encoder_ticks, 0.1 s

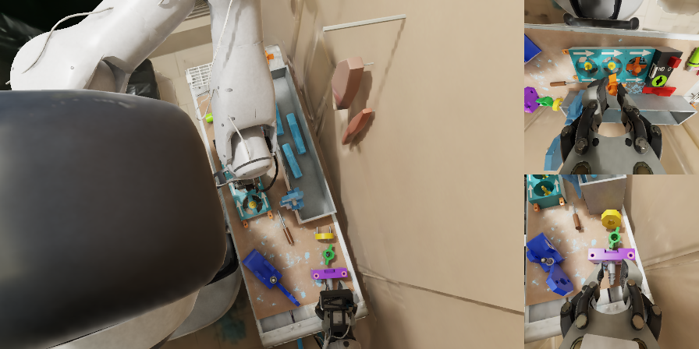R joints 5 -34 -54 -87 -41 -22 -29, 361 -194 55, 17 80 -57, 98 -19 2, 29. L joints -24 -65 46 -126 82 -46 -13, 217 121 109, -7 -1 -100, -10 99 0, 13. Camera 216 -62 1056, 5 18 -98, 97 -25 0
2107,1661,1436,1054,1582,1792,1723,29,1779,1310,2576,618,2980,1527,1901,13

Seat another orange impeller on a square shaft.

2107,1661,1436,1054,1582,1792,1723,31,1796,1255,2615,647,2958,1583,1879,0
